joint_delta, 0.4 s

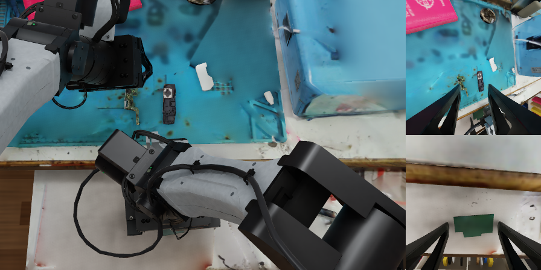R joints 53 112 58 -33 3 48, 202 24 -36, 7 0 -100, 8 -100 1, 85. L joints -13 102 68 -31 18 -15, 386 83 83, 32 -40 -86, -11 -92 38, 49. Camera -3 13 858, 35 -4 -94, -2 -100 3

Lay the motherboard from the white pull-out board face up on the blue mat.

R498515492506497498497 L502488496488532509501
